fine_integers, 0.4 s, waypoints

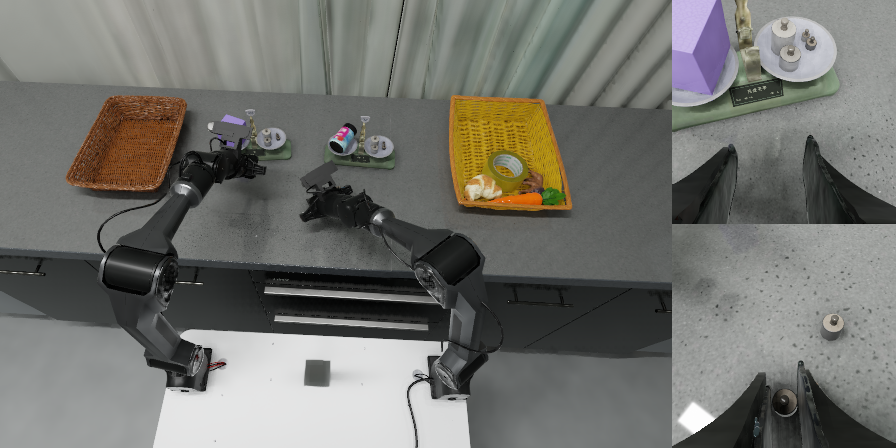R 397 30 25, 55 45 -70, 63 -78 -1, 13. L 458 200 97, 69 -13 -71, -20 -98 -1, 40. Camera -174 -18 882, 51 -1 -86, 2 -100 2
39710,2960,2472,-25218,-8887,-10555,1314,45793,19982,9652,28340,-2890,11638,4031

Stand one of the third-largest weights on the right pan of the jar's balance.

40112,1831,8419,-25601,-8272,-10639,908,45794,19983,9656,28343,-2912,11643,3992
